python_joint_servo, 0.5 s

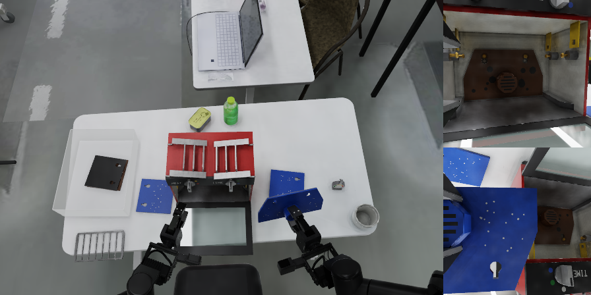R joints -38 -83 99 -135 19 38 -33, 372 -241 189, 90 35 -25, 25 4 97, 50. L joints 0 48 -58 -114 -53 36 17, 419 116 143, 92 -37 -11, -11 4 -99, 59. Camera 49 -25 1329, 45 0 -89, -5 -100 -2
right.servo_j([-0.669, -1.443, 1.734, -2.349, 0.338, 0.655, -0.576])
right.gripper.move(0.050)
left.servo_j([0.002, 0.838, -1.010, -1.995, -0.919, 0.636, 0.300])
left.gripper.move(0.059)

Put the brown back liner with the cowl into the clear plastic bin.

right.gripper.move(0.008)
left.servo_j([-0.117, 0.656, -1.060, -1.755, -0.944, 0.543, 0.356])
left.gripper.move(0.060)
